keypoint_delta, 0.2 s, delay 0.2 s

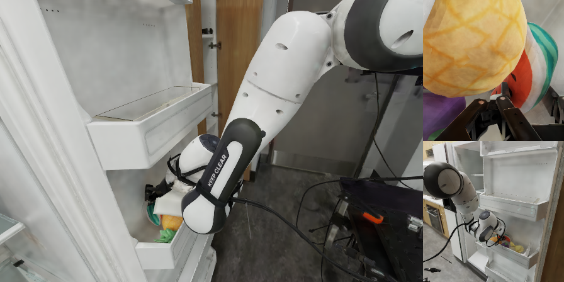R -201 459 446, -58 78 23, -81 -52 -29, 42. Camera 521, -1 45 89, 100 3 0

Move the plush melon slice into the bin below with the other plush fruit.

R500500501515510506485491495
